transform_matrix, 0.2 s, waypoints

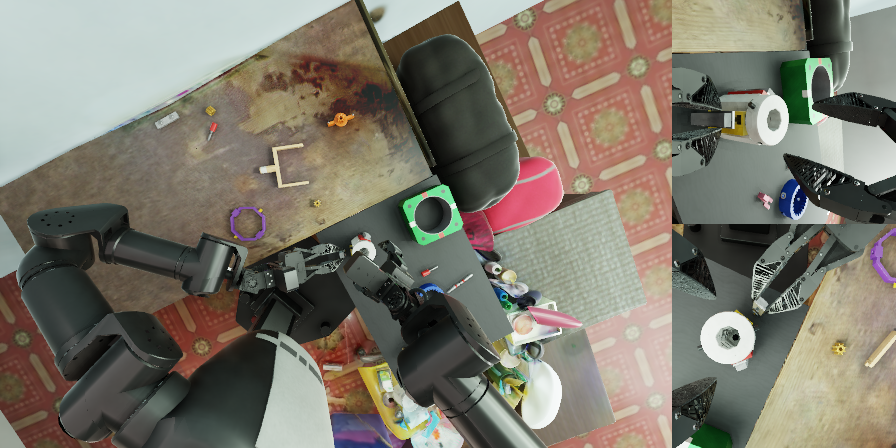R 351 3 125, -1 26 -97, 100 6 0, 77. L 298 56 63, 67 -56 -49, -63 -78 4, 17. Camera 416 173 819, -8 -7 -99, 66 -75 0
right matrix: -0.060 0.998 -0.011 0.351 0.965 0.061 0.256 0.003 0.256 0.005 -0.967 0.125; gripper: 0.077
left matrix: 0.404 -0.628 0.665 0.298 -0.281 -0.777 -0.563 0.056 0.871 0.040 -0.490 0.063; gripper: 0.017

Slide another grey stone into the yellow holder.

left matrix: 0.401 -0.631 0.664 0.299 -0.283 -0.775 -0.566 0.054 0.871 0.040 -0.489 0.064; gripper: 0.000
